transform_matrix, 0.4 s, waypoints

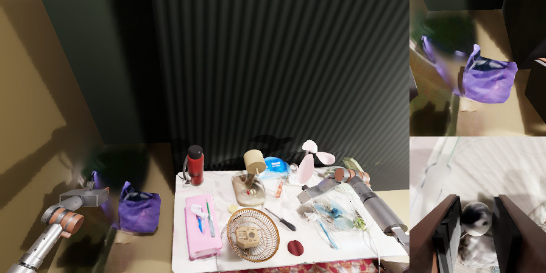R 669 -527 65, 19 8 -98, 35 -94 -1, 20. L 661 458 163, 75 1 -67, 0 -100 -1, 72. Base. Camera 149 -1 939, 75 -2 -66, -1 -100 2
right matrix: 0.918 0.347 0.195 0.669 0.337 -0.938 0.081 -0.527 0.211 -0.008 -0.978 0.065; gripper: 0.020
left matrix: 0.666 0.003 0.746 0.661 -0.006 -1.000 0.010 0.458 0.746 -0.011 -0.666 0.163; gripper: 0.072
base: 0.000 0.000 0.000

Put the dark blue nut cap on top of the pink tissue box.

right matrix: 0.914 0.355 0.195 0.656 0.346 -0.935 0.080 -0.522 0.211 -0.005 -0.978 0.084; gripper: 0.012
left matrix: 0.665 0.003 0.747 0.661 -0.007 -1.000 0.010 0.458 0.747 -0.011 -0.665 0.163
base: 0.000 0.000 -0.001
